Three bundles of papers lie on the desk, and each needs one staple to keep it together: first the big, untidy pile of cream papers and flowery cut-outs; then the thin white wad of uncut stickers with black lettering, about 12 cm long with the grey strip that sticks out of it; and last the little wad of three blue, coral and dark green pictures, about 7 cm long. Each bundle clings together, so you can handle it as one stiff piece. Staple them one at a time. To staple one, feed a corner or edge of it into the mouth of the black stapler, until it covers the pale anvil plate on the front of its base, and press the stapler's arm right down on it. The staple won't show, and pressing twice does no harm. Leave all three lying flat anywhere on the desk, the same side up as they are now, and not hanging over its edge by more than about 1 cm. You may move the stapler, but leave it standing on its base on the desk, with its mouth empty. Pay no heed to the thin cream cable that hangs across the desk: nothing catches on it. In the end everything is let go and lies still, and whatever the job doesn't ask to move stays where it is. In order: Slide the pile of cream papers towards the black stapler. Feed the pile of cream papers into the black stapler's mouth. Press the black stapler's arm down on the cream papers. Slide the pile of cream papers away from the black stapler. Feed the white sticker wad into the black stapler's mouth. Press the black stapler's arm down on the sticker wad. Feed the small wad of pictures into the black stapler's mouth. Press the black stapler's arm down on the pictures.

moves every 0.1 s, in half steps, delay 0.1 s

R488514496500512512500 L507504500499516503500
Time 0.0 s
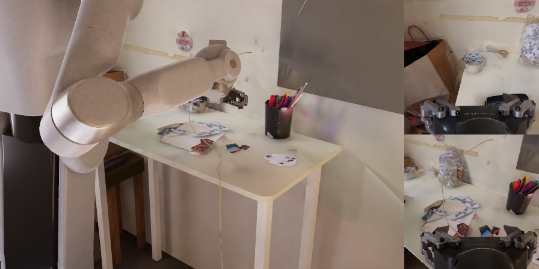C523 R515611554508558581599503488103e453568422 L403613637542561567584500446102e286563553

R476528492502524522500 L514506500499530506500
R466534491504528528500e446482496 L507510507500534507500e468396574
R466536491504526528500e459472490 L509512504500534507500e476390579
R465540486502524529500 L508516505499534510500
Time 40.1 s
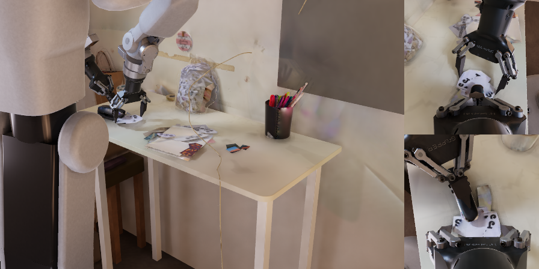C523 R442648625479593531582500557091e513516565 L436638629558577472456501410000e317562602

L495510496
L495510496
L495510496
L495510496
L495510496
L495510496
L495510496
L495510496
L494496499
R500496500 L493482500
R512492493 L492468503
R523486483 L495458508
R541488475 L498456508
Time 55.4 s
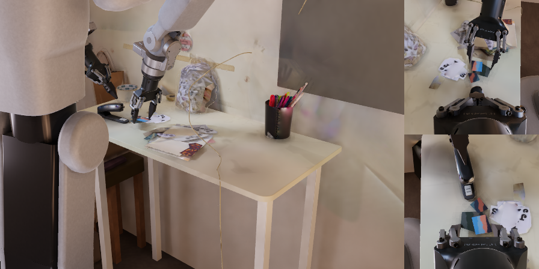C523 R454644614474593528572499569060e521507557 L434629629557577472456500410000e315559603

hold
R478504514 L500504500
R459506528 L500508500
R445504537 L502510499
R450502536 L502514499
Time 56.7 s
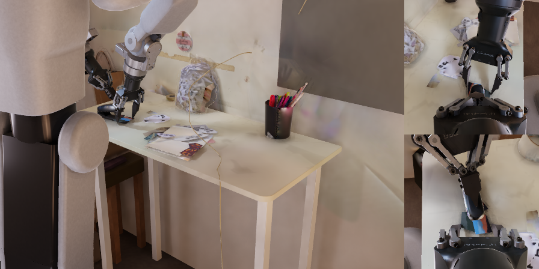C523 R439647624474593527572500569060e512514566 L435634629558577473457500410000e316561603

L503522493
L501520494
L500518496
L497520495
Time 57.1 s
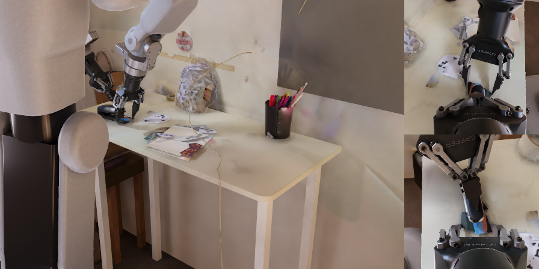C523 R439647625474593528572500569060e512514566 L436637629558577472457500410000e317562603

L495520496
L492522495
L492518495
L492516495
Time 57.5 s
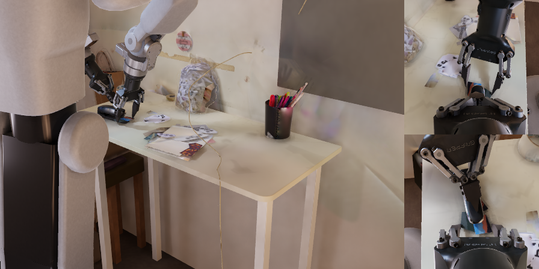C523 R439647625474593528572500569060e512514566 L436638629558576472456501410000e317562602

L493514497
L493514497
L493514497
L495510496
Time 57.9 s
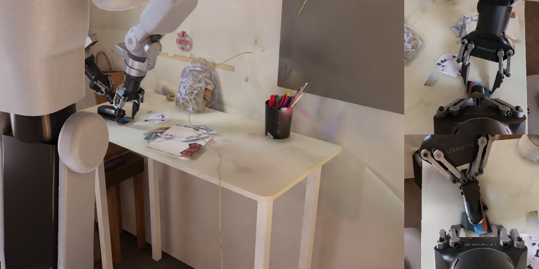C523 R439647625474593528572500569060e512514566 L436638628558577472456501410000e317562602

L495510496
L496510498
L496510498
L495510496
L495508496
L496508498
L496510498
L496510498
L495508496
R502500499 L494494499
R502498499 L493480500
R514492489 L492468503
R526488481 L495460508
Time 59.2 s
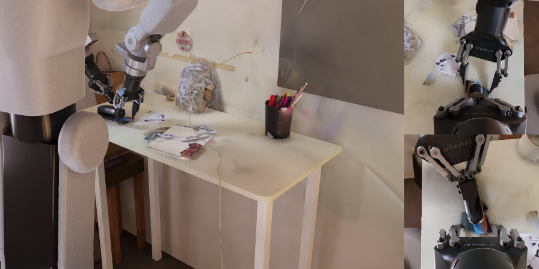C523 R440646624474593527572500569060e513514565 L434636628557577472456499410000e316561603

R545488470 L498456508
R550488467 L500454507
R546490453 L506466506
R535488447 L507480503
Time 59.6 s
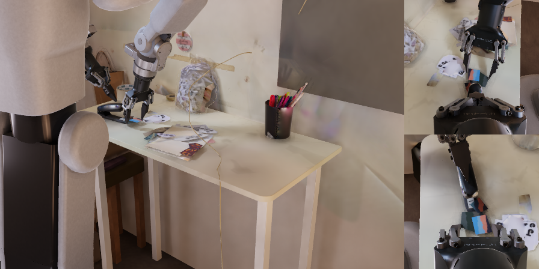C523 R449646618475593527572499569060e518511560 L433631629556578472457499410000e315559603

R506488445 L506490501
R485488450 L506490501
R471488457 L506490501
R478496469 L506490501
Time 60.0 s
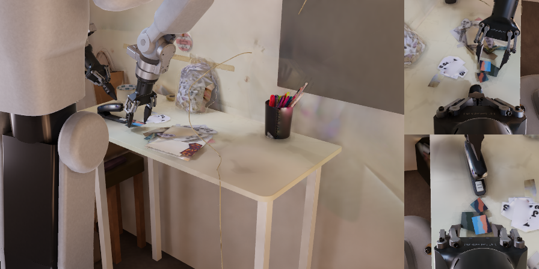C523 R450645607475593527572499569060e523509556 L433631629557578472457499410000e315559603

R483502477 L504490502
R488508481 L503494501
R490506487
R494506494
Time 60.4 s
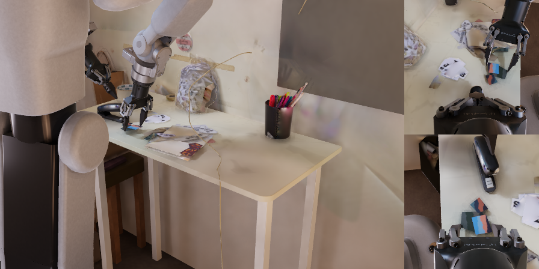C523 R448646603475593527572499569060e523510556 L434630629557577472456500410000e315559603

R494506499
R496508500
R495506503
R498506504
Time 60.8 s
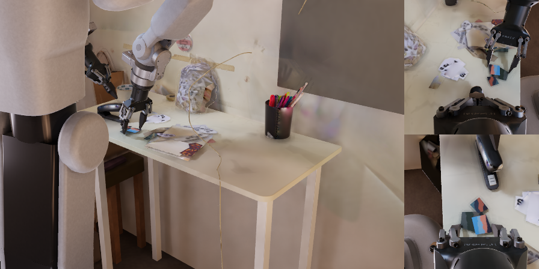C523 R448648602475593527572500569060e523512556 L434629629557577472456500410000e315559603

R498506504
R498502504
hold
hold
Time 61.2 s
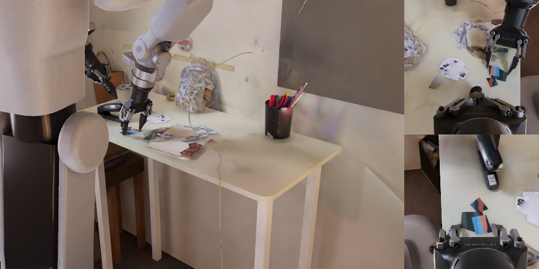C523 R447649603474593527572499569060e523513556 L434629629557577472456500410000e315559603

hold
R498500501500500500520 L487486513500502500540
R498500501500500500520 L474472523500502500540
R498482501500500500518 L466466536500498500540
R496460500500498500506 L465468531500498500540
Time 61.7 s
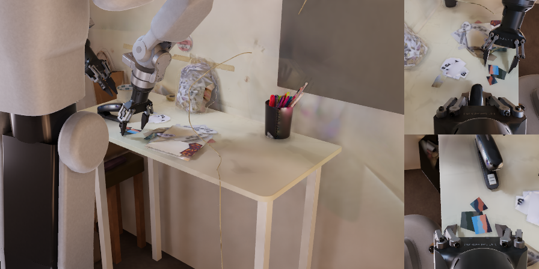C523 R448649602475593527572499569078e523511556 L430625633557577471456500410038e313556604

R499444498 L465468531500500500531
R502442492 L467468530500500500520
R511446476 L466468533500498500508
R514448465 L465468531
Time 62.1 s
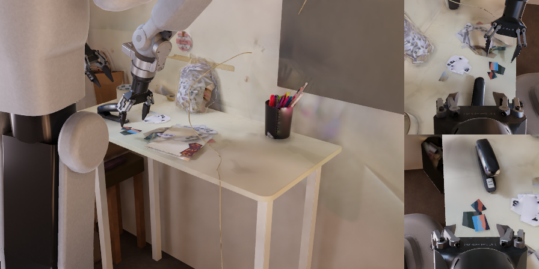C523 R449640601475593527572499570078e525506553 L424619638557577471455500411068e311553604

R518456461 L479482520e492474505
R515462464 L494496509e497478507
R514470473e507462474 L496506498
R505480485e498470489 L497506499
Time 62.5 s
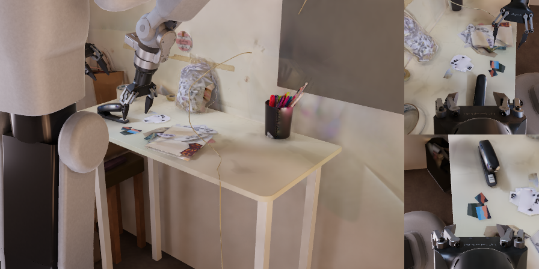C523 R452632594475593527572499570078e529499545 L420615641558577472456500410069e309549604

R504482488
R503482486
R504482488
R503486489 Le500486507
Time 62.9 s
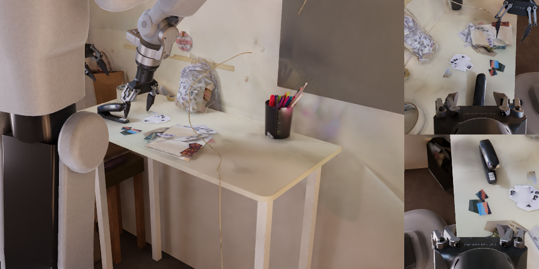C523 R454630591475593527572499569078e529495543 L420615641557577472456500410069e309548604

R504488491 Le500484507
R502488492e496480493
R503488493e494478494
R500488493
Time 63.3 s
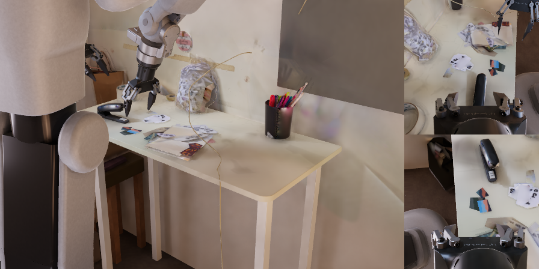C523 R455628590475593527572499569078e530493541 L420616641557577472456500410069e309547605

R500488493
R498492497
R497494499
R498496501
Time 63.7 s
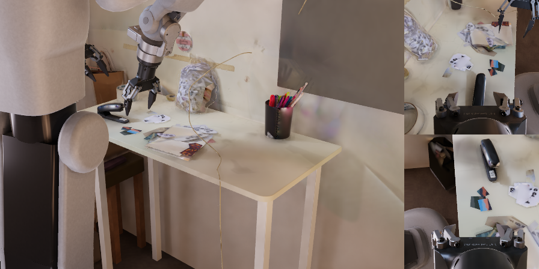C523 R455627588475593527572499570078e529491540 L420616641557577472456500410069e309547605

R498496501
R498496501
R498496501
R498496501
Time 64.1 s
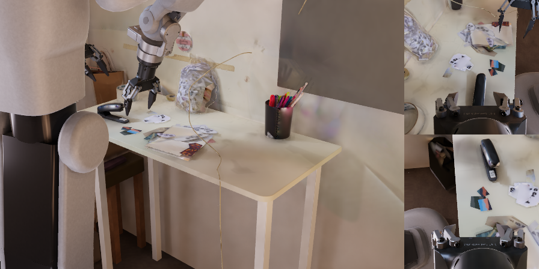C523 R455627588475593527572499570078e529491540 L420616641557577472456500410069e309546605

hold
hold
hold
hold
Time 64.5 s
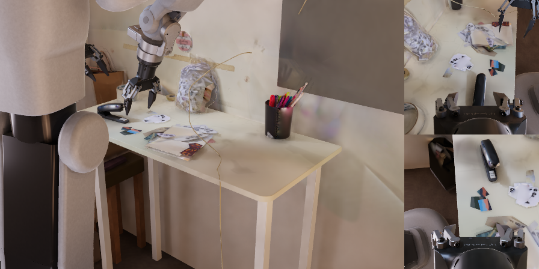C523 R455627588475593527572499570078e530491540 L420616641557577472456500410069e309546605

hold
hold
hold
hold
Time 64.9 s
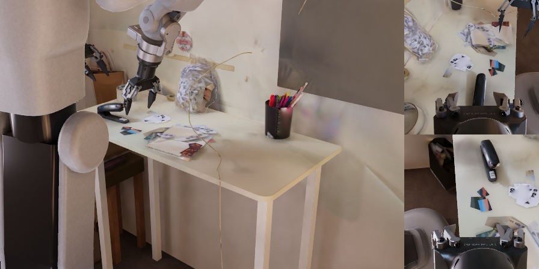C523 R455627589475593527572499570078e530491540 L420616641557577472456500410069e309546605

done
